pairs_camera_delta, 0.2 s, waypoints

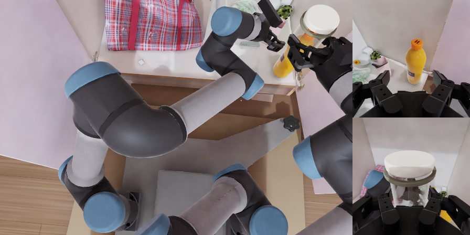R 305 -185 570, -19 -76 62, 98 -19 6, 61. L 347 -290 856, 76 -9 65, 36 88 -30, 81. Camera 1042, 0 -32 -95

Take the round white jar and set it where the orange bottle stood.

R: position x=-45 y=-8 z=+35 rotation rx=+0.1 ry=-6.3 rz=-16.9 grip=-40 | L: position x=-117 y=+13 z=-18 rotation rx=+0.9 ry=+2.0 rz=+0.8 grip=+4
